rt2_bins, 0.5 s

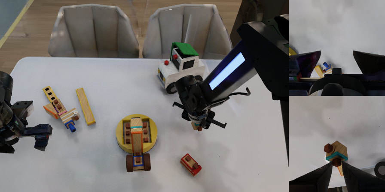R 400 -207 78, 35 -31 -89, 64 77 -2, 16. L 295 304 177, 1 0 -100, 3 100 0, 77. Camera 5 27 702, 64 -7 -76, -11 -99 0

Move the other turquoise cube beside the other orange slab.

0 114 140 112 126 123 119 255 128 128 128 128 128 128 19
